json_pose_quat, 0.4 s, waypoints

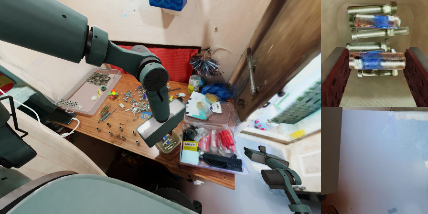R 598 -408 -308, 58 -2 -81, 0 -100 2, 86. L 400 90 61, 0 -1 -100, 86 -51 1, 32. Base. Head 20 55. Camera 257 19 467, 53 27 -80, 32 -94 -10
{"right": {"position": [0.598, -0.408, -0.308], "rotation": [0.008, 0.952, 0.001, 0.307], "gripper": 0.086}, "left": {"position": [0.400, 0.090, 0.061], "rotation": [0.006, 0.868, 0.496, -0.003], "gripper": 0.032}, "base": [0.000, 0.000, 0.000], "head": [0.350, 0.959]}

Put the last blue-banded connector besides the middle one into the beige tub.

{"right": {"rotation": [0.008, 0.951, 0.000, 0.308]}, "left": {"position": [0.399, 0.090, 0.048], "rotation": [0.004, 0.869, 0.494, -0.003], "gripper": 0.000}, "head": [0.346, 0.956]}
